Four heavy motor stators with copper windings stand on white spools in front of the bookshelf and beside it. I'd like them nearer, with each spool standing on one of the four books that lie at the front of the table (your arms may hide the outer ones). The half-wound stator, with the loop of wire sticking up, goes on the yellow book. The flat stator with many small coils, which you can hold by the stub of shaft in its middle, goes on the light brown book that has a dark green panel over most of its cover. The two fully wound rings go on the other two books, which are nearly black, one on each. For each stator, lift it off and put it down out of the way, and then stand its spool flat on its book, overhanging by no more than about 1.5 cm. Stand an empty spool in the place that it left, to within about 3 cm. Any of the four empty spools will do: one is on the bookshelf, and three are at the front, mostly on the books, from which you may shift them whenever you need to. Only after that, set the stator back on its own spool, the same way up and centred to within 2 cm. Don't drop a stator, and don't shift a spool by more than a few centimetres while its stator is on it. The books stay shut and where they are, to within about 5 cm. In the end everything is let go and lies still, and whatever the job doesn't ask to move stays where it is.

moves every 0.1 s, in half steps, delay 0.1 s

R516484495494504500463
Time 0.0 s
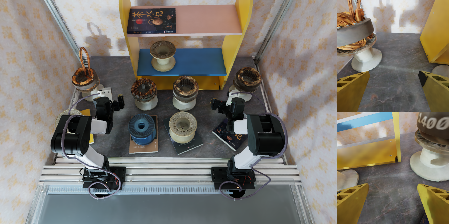C561 R575721391494548588598517497093 L421714395487537592599501513093

R530466491490510499463
R551432486480516497480
R567396489475522498500
R572386487465524497500
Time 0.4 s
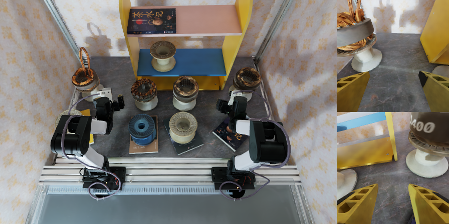C561 R580712390499553585598517490057 L421714395487537592599501513093

R570408473450524498500
R564436467439522500500
R563446464432522502500
R564452473431520504500
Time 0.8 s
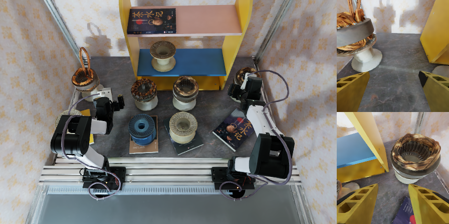C561 R591692393509565576596515476057 L421714395487537592599501513093

R565458482429520505500
R569468490430520506500
R571470497432520507500
R567492495441518507500
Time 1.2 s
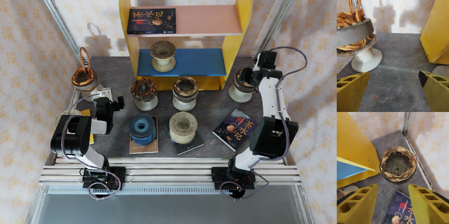C561 R602681400514582556593510463057 L421714395487537592599501513093

R556510490447514507500
R543522479453512507500
R531518477462508506500
R524516479472506503500
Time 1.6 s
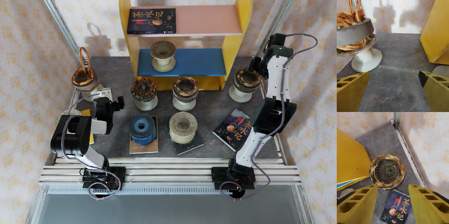C561 R611682405514591539590505456057 L421714395487537592599501513093

R520516479476506502500
R518518483480504502500
R517518487483504501500
R517516487485504501500
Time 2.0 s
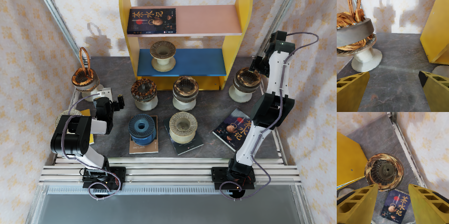C561 R613684405513594533589504455057 L421714395487537592599501513093

R518512489485504501500
R520512492487504500500
R518512489487504500500
R512510483487504500500
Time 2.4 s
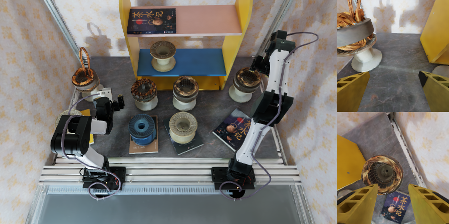C561 R614685407513594531589503454057 L421714395487537592599501513093

R510504484490502499500
R508502482492502499500
R508502484492502499500
R508502484492502499500
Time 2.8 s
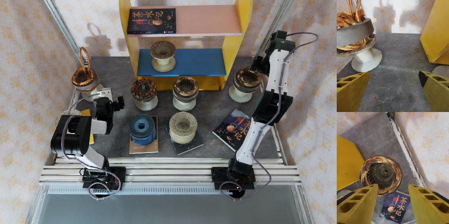C561 R615686407513595529589502454057 L421714395487537592599501513093

R509502486494502500500
R506504489
R502504494
hold
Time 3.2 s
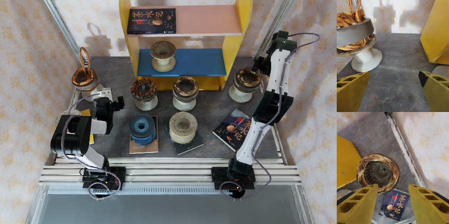C561 R616686405513595527588501452057 L421714395487537592599501513093

hold
hold
hold
hold
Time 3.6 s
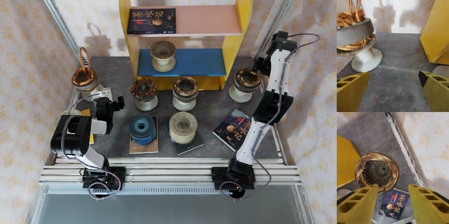C561 R616686405513596526588501453057 L421714395487537592599501513093

hold
R503516503
R506534506
R508556507
R514556515503502499500
R514528520510502497500
R515518524512502496500
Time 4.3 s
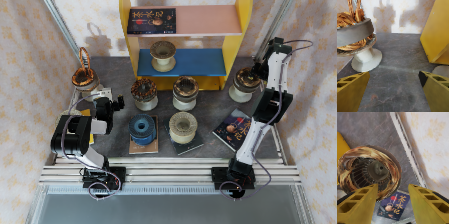C561 R616696404511597521588500453057 L421714395487537592599501513093

R514524522512502496500
R513530517510502497500
R512522515508502496500
R513510517510502497500
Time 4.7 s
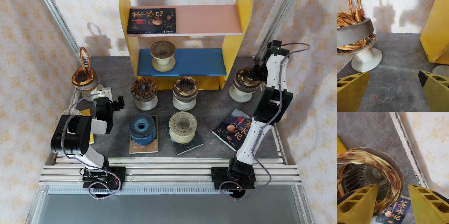C561 R617701406512597522588500453057 L421714395487537592599501513093

R512510515510502497500
R511518512507502498500
R509522510
R509522510
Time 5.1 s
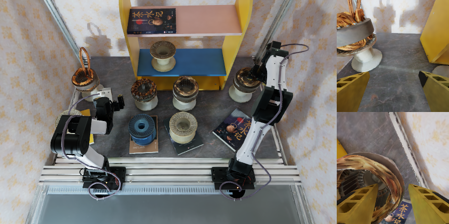C561 R618702407513596524588500452057 L421714395487537592599501513093

R509524510
R508522507
R506516506
R506514506
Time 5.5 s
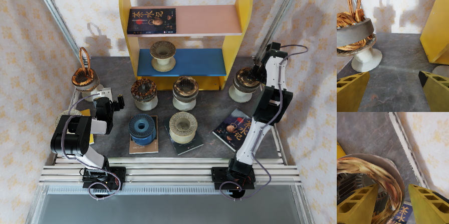C561 R618703408513596525588500452057 L421714395487537592599501513093

R505514504
R505514504
R504512501
R503504503
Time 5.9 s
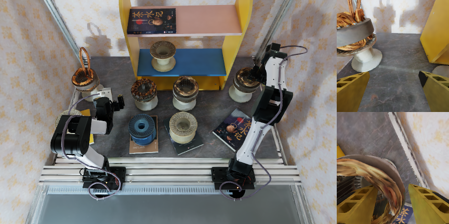C561 R619705408513596525588500452057 L421714395487537592599501513093

hold
hold
hold
hold
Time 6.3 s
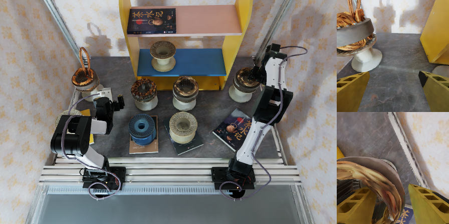C561 R619705409514596526588500452057 L421714395487537592599501513093

R498498499500500500460
R498498499500500500460
R498498499500500500463
R497498501501502503470
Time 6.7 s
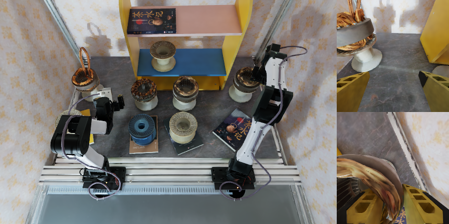C561 R619706408514596525588499453032 L421714395487537592599501513093

R497498501501502503470
R497498501501502503470
R497478501
R499458502
R499438502
R499418502
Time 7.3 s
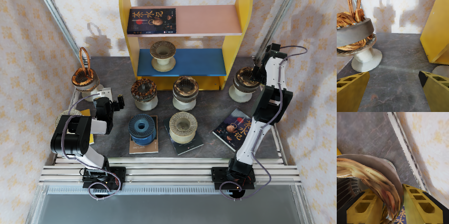C561 R619705408513597522588499453031 L421714395487537592599501513093

R499420502507502498490
R499422502511502498490
R499424502514502496490
R500422506516502497490
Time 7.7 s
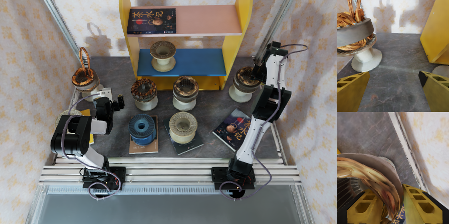C561 R619705408512597519588498453031 L421714395487537592599501513093

R500422506516502495490
R500422506516502495490
R501424509518502496490
R499428515520500496490
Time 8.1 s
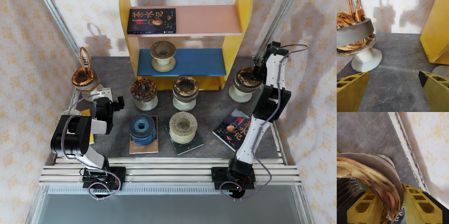C561 R619704405512598514588495452031 L421714395487537592599501513093

R500432525525500496490
R502438532527500496490
R502446530526500498490
R500454525522498499490
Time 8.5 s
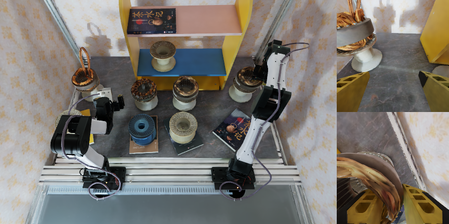C561 R620701406514598516587496452031 L421714395487537592599501513093

R497462520520498498490
R497464516517498499490
R497468514515498499490
R499478510511498499490
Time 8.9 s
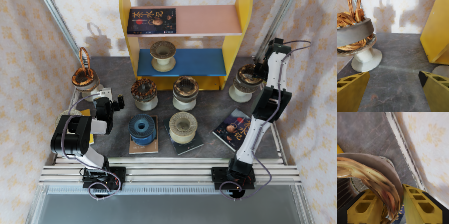C561 R619697408514597521588498452031 L421714395487537592599501513093

R500492506
R501508504
R503516503
R503516503
